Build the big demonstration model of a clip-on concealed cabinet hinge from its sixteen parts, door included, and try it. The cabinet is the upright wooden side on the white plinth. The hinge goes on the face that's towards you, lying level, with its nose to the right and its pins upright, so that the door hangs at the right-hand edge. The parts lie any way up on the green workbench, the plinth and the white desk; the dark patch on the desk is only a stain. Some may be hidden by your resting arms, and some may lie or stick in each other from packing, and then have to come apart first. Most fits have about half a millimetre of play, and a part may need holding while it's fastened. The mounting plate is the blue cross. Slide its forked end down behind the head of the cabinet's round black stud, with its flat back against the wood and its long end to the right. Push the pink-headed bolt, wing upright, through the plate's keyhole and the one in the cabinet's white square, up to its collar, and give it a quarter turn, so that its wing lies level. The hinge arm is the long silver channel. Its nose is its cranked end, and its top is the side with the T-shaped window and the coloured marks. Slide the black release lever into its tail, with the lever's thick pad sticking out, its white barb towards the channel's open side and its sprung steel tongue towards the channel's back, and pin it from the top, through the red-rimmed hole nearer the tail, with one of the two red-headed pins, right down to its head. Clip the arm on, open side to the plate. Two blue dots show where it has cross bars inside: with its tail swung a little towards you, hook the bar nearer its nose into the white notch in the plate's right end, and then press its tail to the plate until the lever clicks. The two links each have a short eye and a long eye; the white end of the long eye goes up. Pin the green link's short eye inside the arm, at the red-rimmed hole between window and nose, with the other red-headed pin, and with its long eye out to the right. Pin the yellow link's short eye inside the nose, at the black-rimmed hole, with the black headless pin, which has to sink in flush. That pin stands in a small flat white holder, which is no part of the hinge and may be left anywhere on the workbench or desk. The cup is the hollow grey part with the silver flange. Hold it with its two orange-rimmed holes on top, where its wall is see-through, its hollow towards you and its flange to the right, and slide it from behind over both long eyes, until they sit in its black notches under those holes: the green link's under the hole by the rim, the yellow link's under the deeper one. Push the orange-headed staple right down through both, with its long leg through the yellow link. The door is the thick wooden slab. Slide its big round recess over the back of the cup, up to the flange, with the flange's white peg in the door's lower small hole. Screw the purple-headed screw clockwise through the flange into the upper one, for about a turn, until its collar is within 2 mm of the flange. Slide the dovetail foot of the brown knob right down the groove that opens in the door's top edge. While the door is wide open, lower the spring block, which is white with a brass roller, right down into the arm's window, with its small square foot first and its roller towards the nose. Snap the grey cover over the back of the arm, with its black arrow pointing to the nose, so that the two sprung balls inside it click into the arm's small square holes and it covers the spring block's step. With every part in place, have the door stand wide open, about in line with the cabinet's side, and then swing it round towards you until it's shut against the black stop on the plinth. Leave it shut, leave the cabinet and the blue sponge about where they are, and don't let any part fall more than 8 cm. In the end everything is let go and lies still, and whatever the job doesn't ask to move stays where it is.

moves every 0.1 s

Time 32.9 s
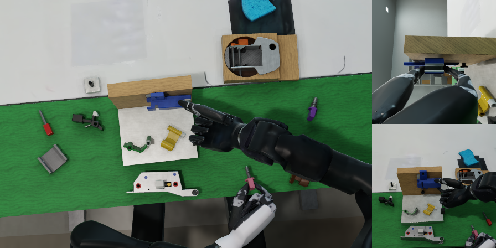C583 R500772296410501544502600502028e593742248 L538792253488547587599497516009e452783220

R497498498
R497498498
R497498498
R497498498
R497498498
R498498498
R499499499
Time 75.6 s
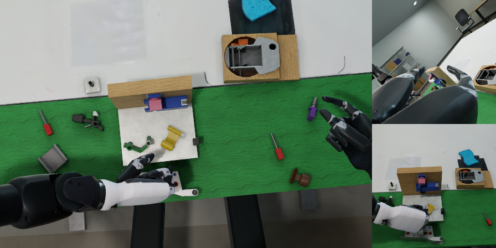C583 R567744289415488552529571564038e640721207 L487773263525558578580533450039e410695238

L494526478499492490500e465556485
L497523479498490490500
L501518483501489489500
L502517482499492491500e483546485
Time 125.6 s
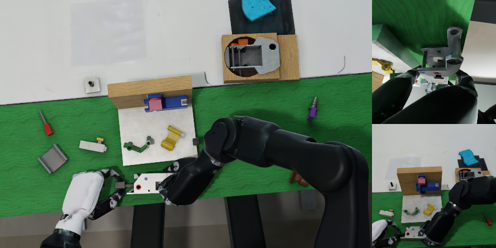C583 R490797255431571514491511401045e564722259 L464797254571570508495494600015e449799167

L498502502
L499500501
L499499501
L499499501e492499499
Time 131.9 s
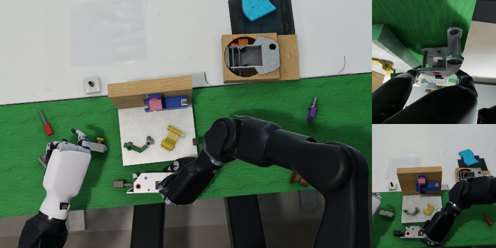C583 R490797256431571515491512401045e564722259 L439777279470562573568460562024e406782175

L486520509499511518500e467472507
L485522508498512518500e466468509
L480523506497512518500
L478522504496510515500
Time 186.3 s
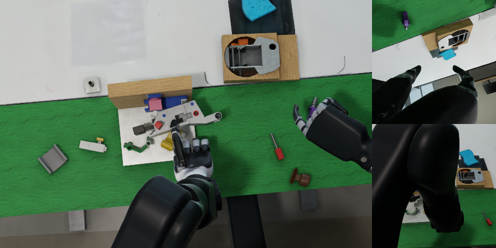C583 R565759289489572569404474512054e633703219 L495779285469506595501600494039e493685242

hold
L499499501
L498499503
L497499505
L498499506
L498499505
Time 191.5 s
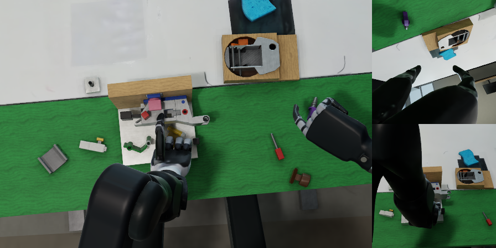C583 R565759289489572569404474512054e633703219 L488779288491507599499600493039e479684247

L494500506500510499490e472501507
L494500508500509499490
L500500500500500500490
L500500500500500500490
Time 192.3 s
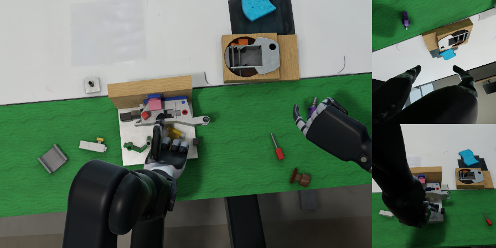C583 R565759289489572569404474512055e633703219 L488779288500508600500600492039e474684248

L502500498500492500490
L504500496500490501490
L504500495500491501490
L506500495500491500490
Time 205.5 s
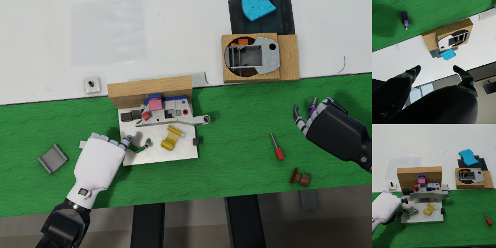C583 R565759289489572569404474512055e633703219 L469784274533587537542451576032e414787184

L499510499499503500500
L499510498499504500500
L499507499499503500500
L498505499
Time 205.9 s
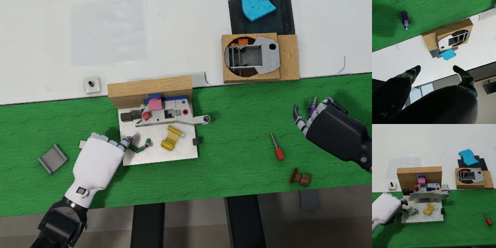C583 R565759289489572569404474512055e633703219 L468786274534587536545451575032e413786183

L500502499
hold
hold
L501504500
L502506501
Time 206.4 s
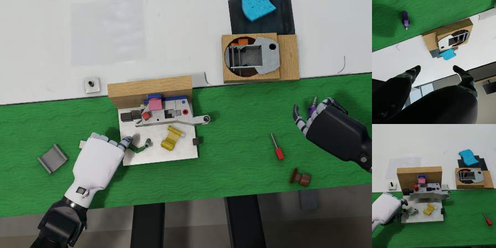C583 R565759289489572569404474512055e633703219 L468787274534587536545451575032e413786183

L501507502
L501507502
L501508502
L502507502
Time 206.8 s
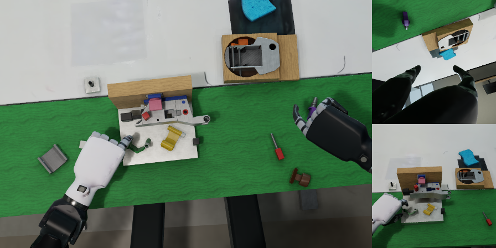C583 R565759289489572569404474512055e633703219 L468790275534587535545452575032e413786183

L502507502
L501507502
L501507502
L501504501
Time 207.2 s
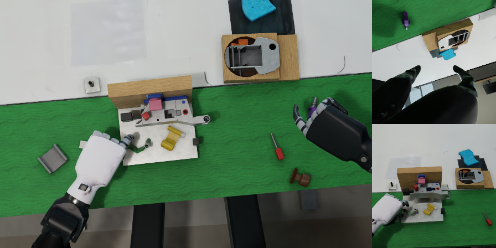C583 R565759289489572569404474512055e633703219 L468792275534587535545452575032e414786183

L501502500
hold
hold
L500501500500500500469
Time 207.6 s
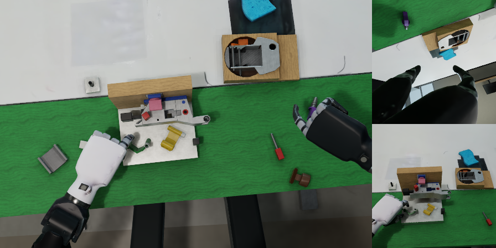C583 R565759289489572569404474512055e633703219 L468792275534587535545452575021e414787183

L500501500500500500469
L501501500500500500494
L501500500500500500494
L500500500500500500494
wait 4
L502489499
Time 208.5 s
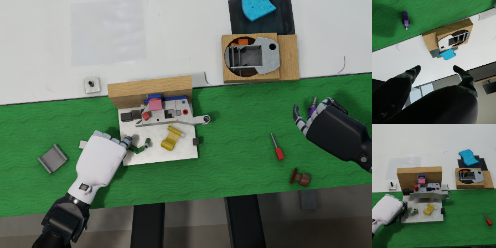C583 R565759289489572569404474512055e633703219 L469792275534587535545452575011e414787183

L504478498
L507474499503500496494
L508475502505499492494
L511486502506496487494
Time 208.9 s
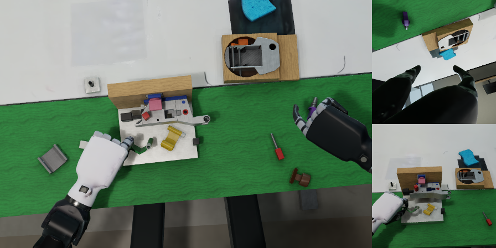C583 R565759289489572569404474512055e633703219 L471784275539584538542447574011e416788183

L516493501508495483494
L516501497508493482494
L513505496506492483494
L510504494506491483494
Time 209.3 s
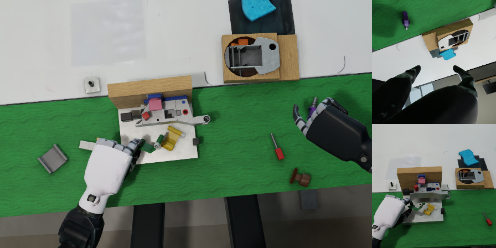C583 R565759289489572569404474512055e633703219 L477782274553567552522430568011e427794175

L508504493507490484494
L505504491508489485494
L503504490507489486494
L501504492503493490494
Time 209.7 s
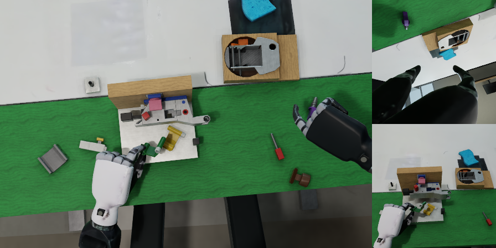C583 R565759289489572569404474512055e633703219 L479782271557550566499421561011e440797166

L500504493502494493494
L499501493504493494494
L499502492504493494494
L499503492504493494494
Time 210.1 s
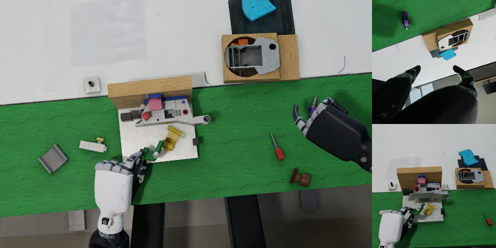C583 R565759289489572569404474512055e633703219 L478782269554541573488417555011e446798162

L499503495502495496494
L500503498
hold
hold
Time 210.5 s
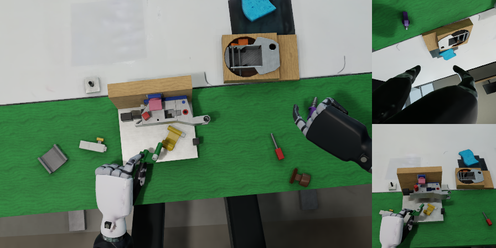C583 R565759289489572569404474512055e633702219 L478782268553539575484417554011e449798160

hold
R488484497499501503466
R475467494498503507466
R464455487498501508484
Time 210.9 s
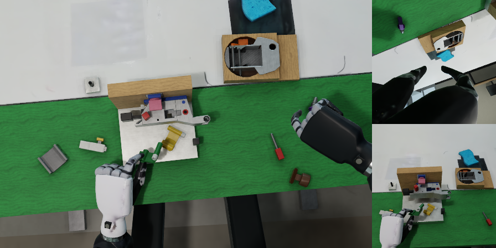C583 R559754287488574566406470516024e633701219 L478782268553539575484417554011e449798160

R463453483499499506500
R463459476498497504500
R462461472497496502500e496492504
R466472470498494499500e495495506
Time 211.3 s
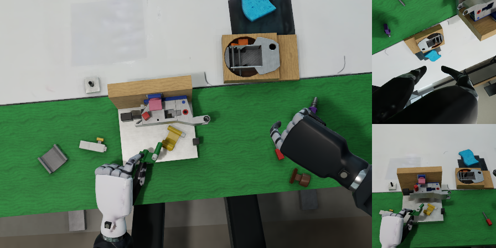C583 R546738279483576563407467515024e631696220 L478782268553539575484417554011e449798160

R471486469497493498500
R475495470495494497500
R472494473498492496500
R469498473500491495500
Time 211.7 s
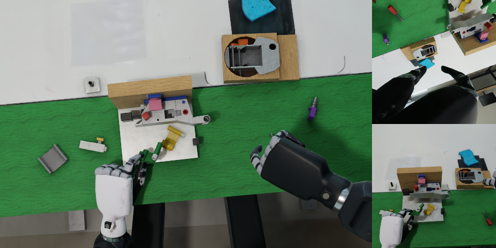C583 R537737268483580557404473509024e628695224 L478782268553539575484417554011e449798160

R469502474499491495500e483505524
R467508480499492497500e479515530
R465519485498494499500
R468525487496495499500
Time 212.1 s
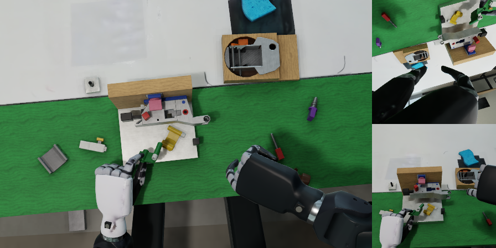C583 R527740262482581556403477503024e621699234 L478782268553539575484417554011e449798160

R465524490495498503500
R465525496495501505500e470549531
R464529497494502506500e469569527
R466538495490504506500
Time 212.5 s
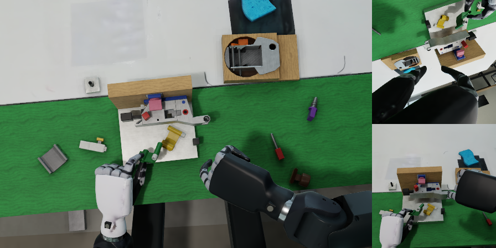C583 R515745263479580556405471506024e610715244 L478782268553539575484417554011e449798160

R468545494486506506500
R466541494487506507500
R467542491486506506500
R467540490486507506500
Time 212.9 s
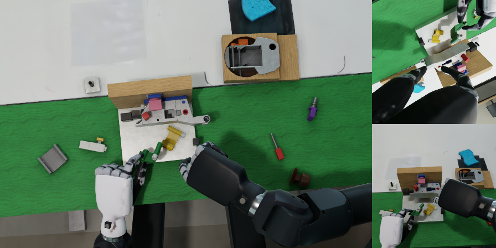C583 R506758265480585549408466520024e598740246 L478782268553539575484417554011e449798160

R468534490488506506500e460565487
R476526489490503504500
R480521489492502503500
R484517492494503502500e475533487
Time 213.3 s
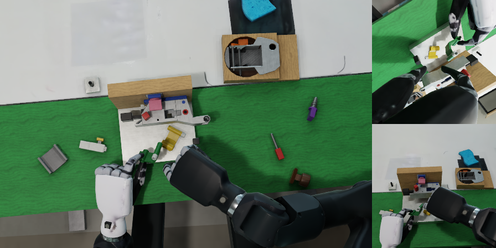C583 R498766263479588542411465530024e588756242 L478782268553539575484417554011e449798160

R485514495494504502500e475534484
R485516491494502502500
R487514491495501501500
R491509495496502501500e482522486
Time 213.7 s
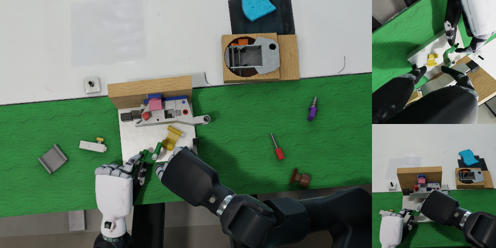C583 R495770262479590538413465536024e581765238 L478782268553539575484417554011e449798160

R493507497497502501500e482524484
R491509494497501501500
R491511493496500500500
R493507497497501500500e483518484
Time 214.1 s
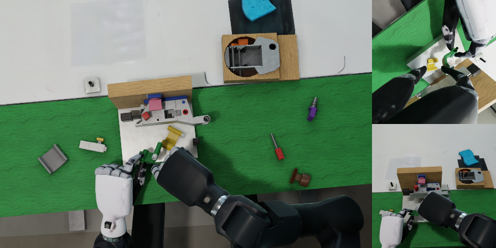C583 R493772261480591536414466539024e577770234 L478782268553539575484417554011e449798160

R496504499e486516486
R495504494
R496504495
R499501499
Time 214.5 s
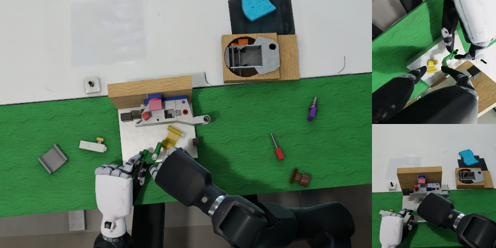C583 R491773261480592534415466540024e574774231 L478782268553539575484417554011e449798160

hold
hold
R488504505
R479508509
R480506508e478509493
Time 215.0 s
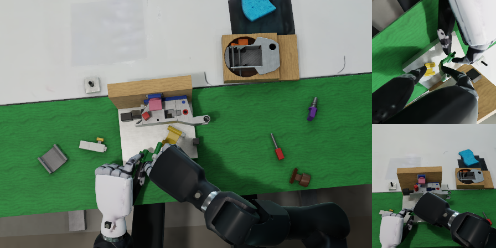C583 R488776263481592534414467540024e571775231 L478782268553539575484417554011e449798160

R488505508e485510490
R494509508
R498509504
R501507506
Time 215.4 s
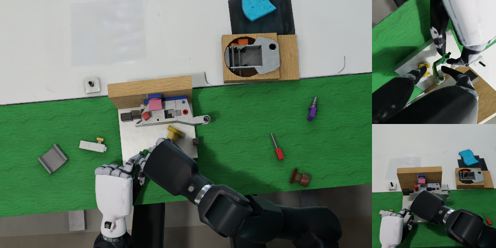C583 R485778266480592534414466540024e568777229 L478782268553539575484417554011e449798160

R501507507
R502508508e501504495
R502505504e499504495
R501505503
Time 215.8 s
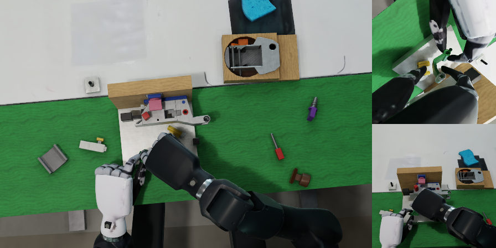C583 R486780269480592535415466540024e568777228 L478782268553539575484417554011e449798160

R499506503
R500506505
R501506505
R501505504
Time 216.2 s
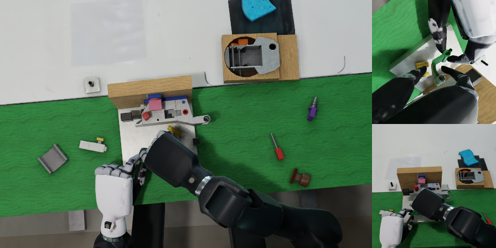C583 R486782270480592535415466540024e568778227 L478782268553539575484417554011e449798160

R500503502
hold
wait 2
R500498499
R500497499
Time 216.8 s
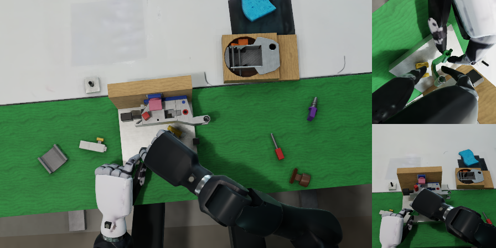C583 R486782270480592534415466540024e568778227 L478782268553539575484417554011e449798160

R500497499
hold
hold
hold
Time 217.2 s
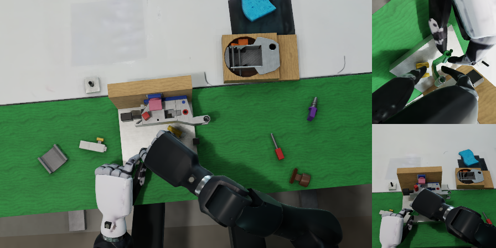C583 R486782270480592534414467540024e568778227 L478782268553539575484417554011e449798160

R500499500500500500476
R500500500500500500476
hold
hold
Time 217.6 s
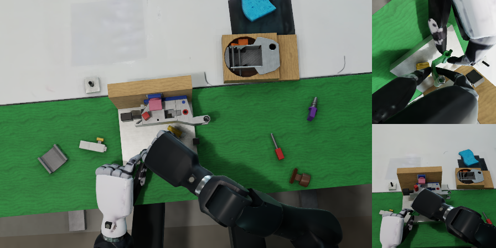C583 R486782270480592534414467540004e568778227 L478782268553539575484417554011e449798160

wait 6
L500500500500500500520
L500500500500500500520
L500500500500500500513
L500500500500501500505
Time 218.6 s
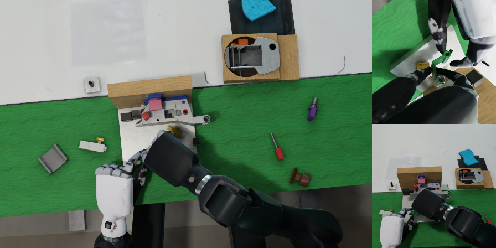C583 R486782270480592534414467540003e568778227 L478782268553539575484417554020e449798160

hold
hold
hold
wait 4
R515498499498499500500
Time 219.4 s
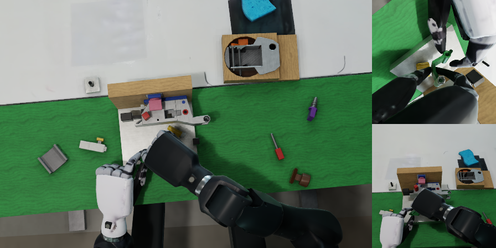C583 R486782269479592533414467539003e570777227 L478782268554539575484417554020e449798160

R529495498497497499500
R541495501497498498500
R532500502499499497500
R533500501498500497500
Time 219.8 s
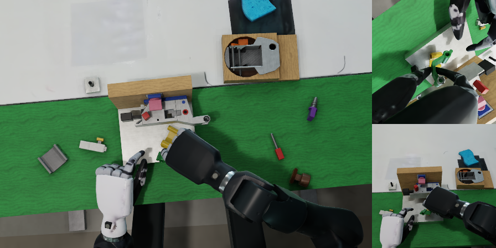C583 R497779269478593529413468538003e580775228 L478782268554539575484417554020e449798160

R536499496496498496500
R542497497496498495500
R531499500498500496500
R531500500497501496500
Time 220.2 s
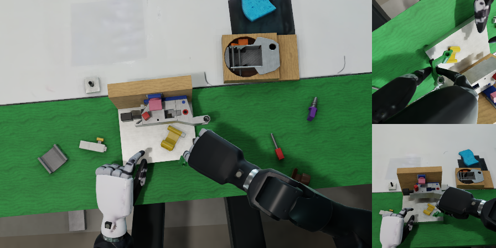C583 R508778267481595523411473538003e590771228 L478782268554539575484417554020e449798160

R534500495495500496500e535481500
R542499495495500495500e542476499
R534499501498502495500
R534498502498503496500
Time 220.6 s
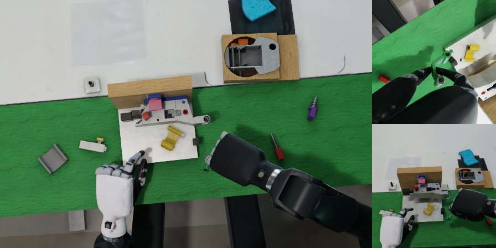C583 R520778265485597516410479538003e601766227 L478782268554539575484417554020e449798160

R535499496495502496500
R542499495494503495500e537476492
R531502498495503496500e530478494
R533499499496505496500
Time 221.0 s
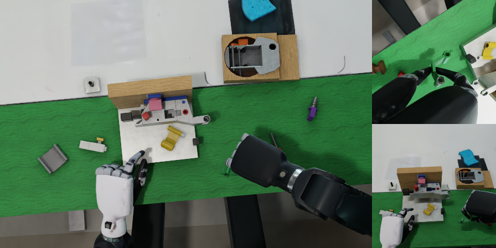C583 R531777262488599509410486541003e611759225 L478782268554539575484417554020e449798160

R538498497494505497500
R543497496493506497500
R532502497495505497500
R532501497496506498500e525480485
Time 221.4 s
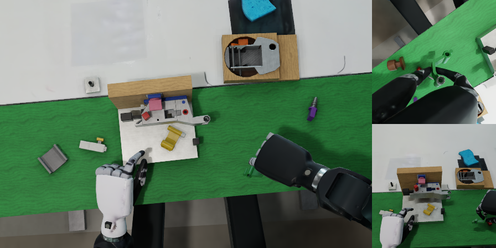C583 R542775261490599503413490547003e620753220 L478782268554539575484417554021e449798160

R535499495494507499500e528477480
R542497497494509498500
R533498499495507498500
R528500498496507499500
